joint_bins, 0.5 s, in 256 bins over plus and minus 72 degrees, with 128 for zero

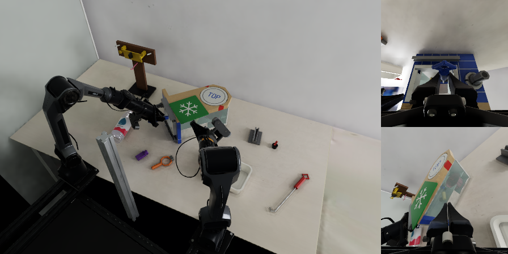R joints 30 87 -25 8 -33 46, 342 -124 145, 83 38 -41, -2 -72 -70, 0. L joints -14 100 -49 -74 17 -89, 364 95 97, 48 -47 -74, 70 71 1, 17. Camera -352 -370 993, 60 27 -75, 41 -91 0

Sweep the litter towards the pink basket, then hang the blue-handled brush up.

128 128 128 128 128 128 0 134 117 143 115 131 146 0
